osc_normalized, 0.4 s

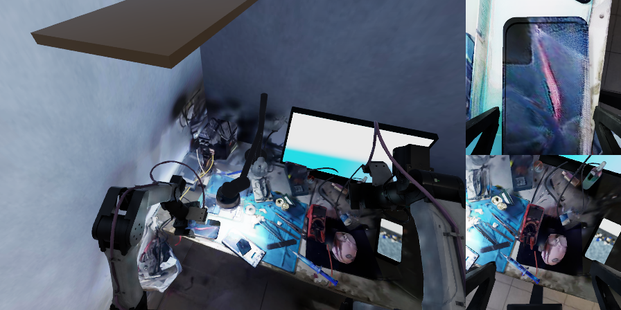R 272 -352 317, 47 0 -88, -1 -100 -1, 90. L 328 184 22, -8 -45 -89, -99 16 1, 89. Camera -95 20 879, 69 2 -72, 2 -100 -1

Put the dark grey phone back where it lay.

[0.000, 0.000, 0.000, 0.000, 0.000, 0.000, -1.00, 0.001, 0.001, -0.004, 0.005, -0.008, 0.006, -0.31]
